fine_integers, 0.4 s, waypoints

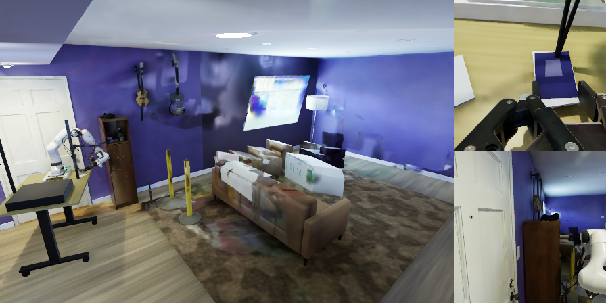R 312 -5 -218, -88 -8 -47, -10 99 1, 46. Camera 1018 -3515 1035, 35 89 -31, 93 -36 0
31176,-514,-21803,1117,-20537,487,4619

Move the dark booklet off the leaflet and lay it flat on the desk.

31841,-210,-22948,908,-20595,539,3603
